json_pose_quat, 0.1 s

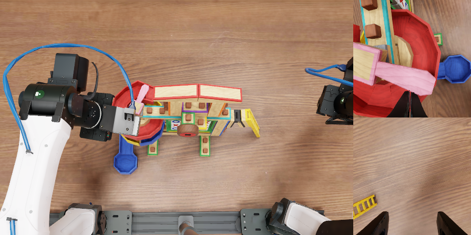R 275 -350 226, 30 -10 -95, -29 -96 1, 44. L 238 169 223, 13 -39 -91, -96 16 -21, 3. Camera 26 42 910, 31 -2 -95, -1 -100 2
{"right": {"position": [0.275, -0.350, 0.226], "rotation": [0.026, 0.976, -0.146, 0.159], "gripper": 0.044}, "left": {"position": [0.238, 0.169, 0.223], "rotation": [0.072, 0.618, -0.758, 0.196], "gripper": 0.003}}

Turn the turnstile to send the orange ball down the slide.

{"right": {"rotation": [0.027, 0.976, -0.146, 0.158], "gripper": 0.045}, "left": {"position": [0.236, 0.166, 0.222], "rotation": [0.078, 0.621, -0.755, 0.194], "gripper": 0.002}}
